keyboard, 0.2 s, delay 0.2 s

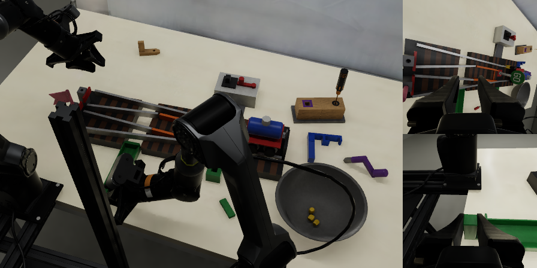R -220 899 549, -86 48 17, 23 7 97, 18. L -255 753 823, 56 81 19, 83 -56 -6, 28. Camera 960, 0 78 63, 100 0 0

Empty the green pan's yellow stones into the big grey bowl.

R> d6 f2 w20 i1 x18
